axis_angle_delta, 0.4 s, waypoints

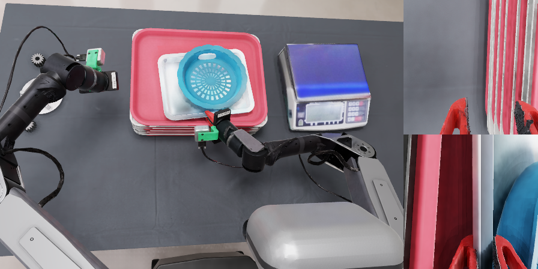R 489 51 146, 73 40 -56, 59 5 80, 8. L 571 349 182, 29 -27 -92, -3 -96 27, 25. Camera 183 206 1010, 27 -14 -95, -7 -99 13

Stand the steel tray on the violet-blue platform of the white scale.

right position: -0.1 0.1 2.8; rotation: 0.82 -0.52 -0.24 0.3; gripper: 0.0
left position: 0.0 0.0 0.0; gripper: 2.5
